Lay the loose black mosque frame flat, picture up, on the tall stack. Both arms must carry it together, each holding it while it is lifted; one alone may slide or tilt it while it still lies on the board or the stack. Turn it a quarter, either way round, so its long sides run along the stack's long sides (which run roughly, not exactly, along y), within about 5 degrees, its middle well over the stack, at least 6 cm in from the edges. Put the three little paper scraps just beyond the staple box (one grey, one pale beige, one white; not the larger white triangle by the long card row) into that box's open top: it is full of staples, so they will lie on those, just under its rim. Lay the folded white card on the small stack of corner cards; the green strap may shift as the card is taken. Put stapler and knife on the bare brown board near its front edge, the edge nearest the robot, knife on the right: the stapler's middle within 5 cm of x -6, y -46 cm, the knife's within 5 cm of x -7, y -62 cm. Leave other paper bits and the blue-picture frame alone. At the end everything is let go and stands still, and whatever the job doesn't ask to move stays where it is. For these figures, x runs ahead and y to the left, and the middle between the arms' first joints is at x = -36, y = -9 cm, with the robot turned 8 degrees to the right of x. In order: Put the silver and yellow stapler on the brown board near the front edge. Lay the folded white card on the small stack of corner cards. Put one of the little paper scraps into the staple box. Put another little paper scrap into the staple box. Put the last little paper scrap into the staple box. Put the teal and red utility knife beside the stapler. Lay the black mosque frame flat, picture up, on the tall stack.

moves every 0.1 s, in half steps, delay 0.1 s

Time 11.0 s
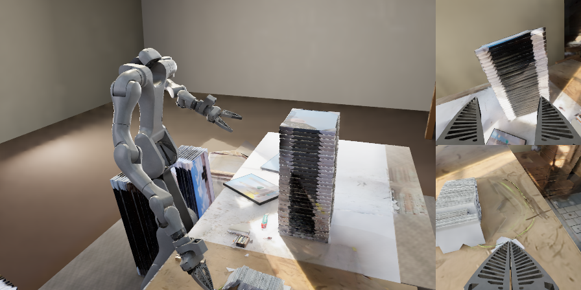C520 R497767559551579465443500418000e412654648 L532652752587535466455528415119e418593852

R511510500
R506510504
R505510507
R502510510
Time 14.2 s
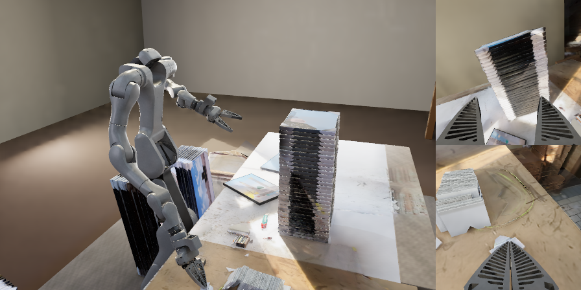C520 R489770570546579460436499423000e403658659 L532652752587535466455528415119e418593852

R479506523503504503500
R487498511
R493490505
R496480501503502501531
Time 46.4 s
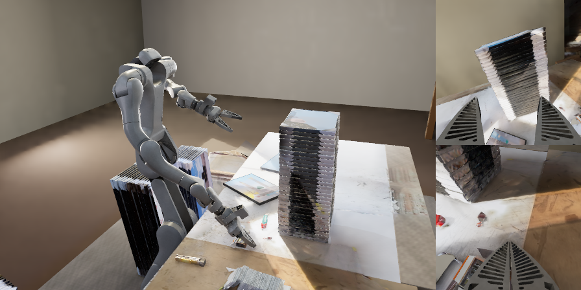C520 R548771641565576499499499400000e425654656 L532652752587535466455528415119e418593852

R497504503
R495504504
R494504502
R496504501
R497502503
R496502501
R496502501
R496502501
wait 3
R496502495
R493502492
R489502483
R486504475
R479504467500498500500
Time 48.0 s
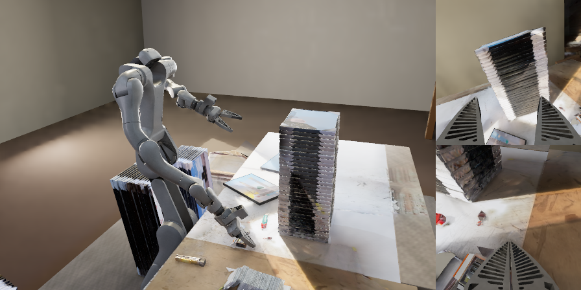C520 R547771640565576500500499400000e424654655 L532652752587535466455528415119e418593852

R474506459
R465506458501498502500
R458506462
R455508470
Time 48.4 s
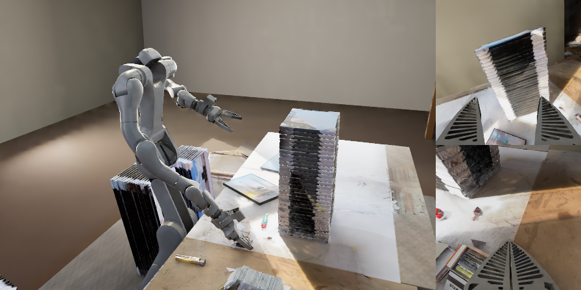C520 R543771635565576502503500400000e421654651 L532652752587535466455528415119e418593852

R453510483498500501500
R452508490
R449508494
R447510496
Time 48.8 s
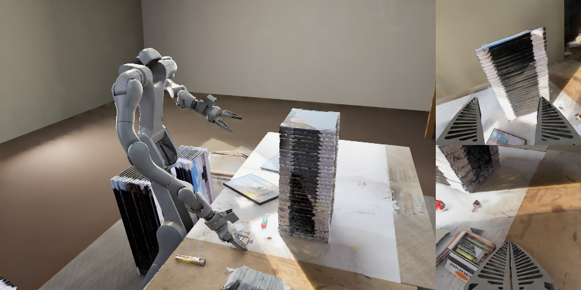C520 R536770633566576502504499400000e413654648 L532652752587535466455528415119e418593852

R446510499
R444510498
R442510498
R444510498501500504500
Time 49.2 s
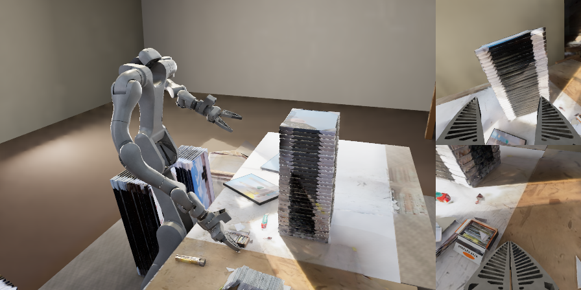C520 R527770633566575502504499400000e404654646 L532652752587535466455528415119e418593852

R444510499501498504500
R444508499501488504500
R442508500501480502500
R447506496499474503500
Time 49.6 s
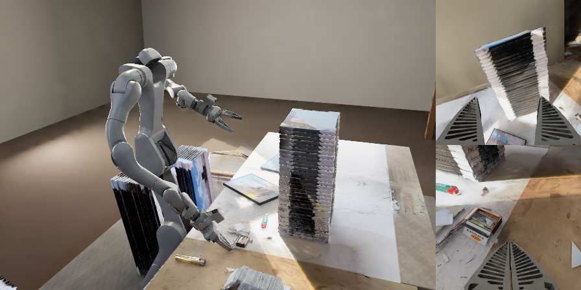C520 R519770634565576507510500401000e397652643 L532652752587535466455528415119e418593852

R452506499499474503500
R466504494499482503500
R478504491498488501500
R490496491498494501500
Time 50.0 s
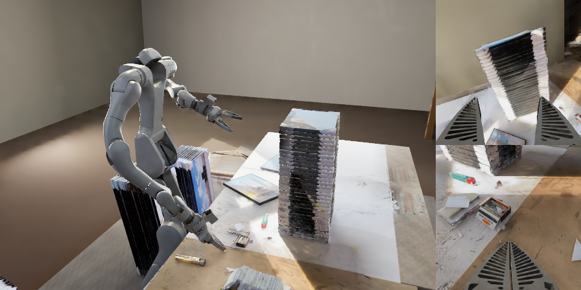C520 R511770635563576517525500403000e394650638 L532652752587535466455528415119e418593852

R497488493
R500478496498504501514
R505468496500508500514
R505472496500538500523
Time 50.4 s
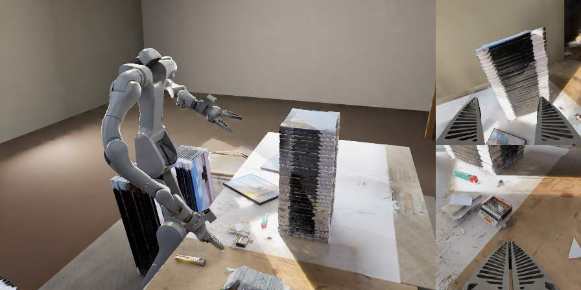C520 R510768635562577516526500403006e391649637 L532652752587535466455528415119e418593852

R505482496499566498513
R491496521504574500516
R491500522504578500511
R497498520504578499515
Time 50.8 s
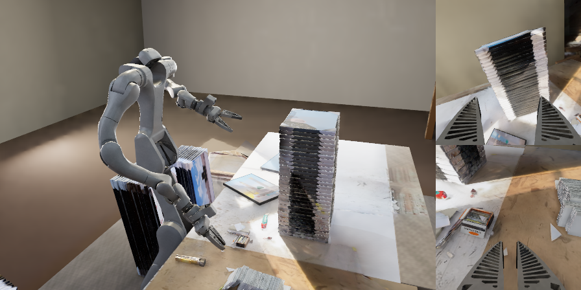C520 R510765631563577486481497402029e386652648 L532652752587535466455528415119e418593852

R500498523506576498511
R506496517506558498509
R507496514506540498505e539510582
R511494500501522497500e523504545
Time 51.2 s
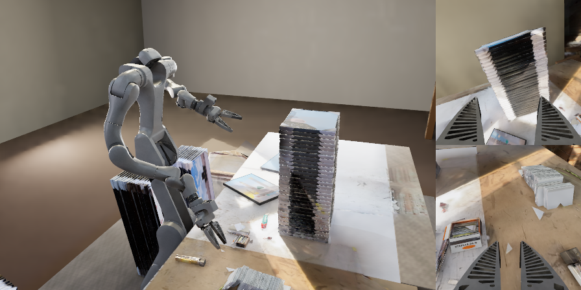C520 R509765635550577461440498420043e390658669 L532652752587535466455528415119e418593852

R509496501501508497500
R508494493
R508494493
R508494493
